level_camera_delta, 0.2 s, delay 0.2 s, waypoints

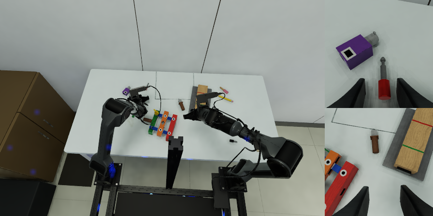R 163 824 445, -12 82 56, 98 0 20, 37. L -188 995 648, -28 56 78, 95 2 32, 37. Camera 1016, -1 87 49, 100 1 0

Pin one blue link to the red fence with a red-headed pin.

R500500501500502499501 L502506504499500498495
